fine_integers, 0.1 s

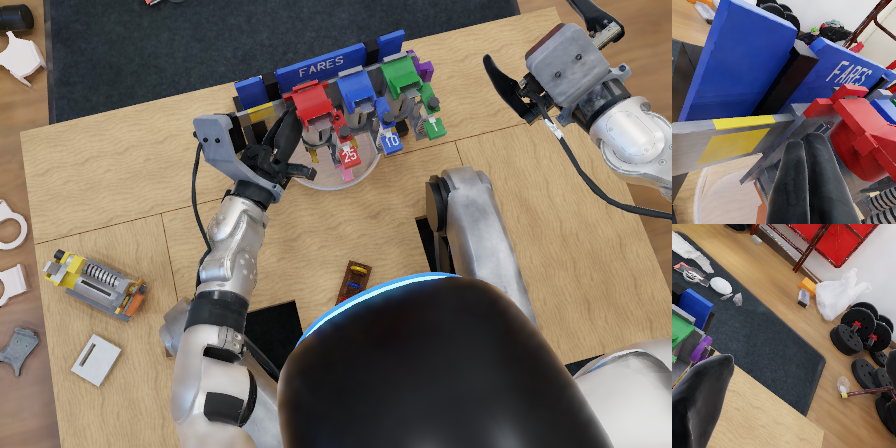R 330 -270 469, 96 5 -27, 20 -82 53, 85. L 398 -22 330, 71 -70 -12, -56 -65 52, 0. Camera 118 34 942, 21 -9 -97, -38 -92 0
33002,-27006,46940,21658,7220,16639,8472,39818,-2172,33044,18674,-2186,13177,0

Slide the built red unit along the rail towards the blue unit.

33019,-27066,46919,21585,7336,16613,8499,39465,-2696,33187,18545,-2267,13013,0
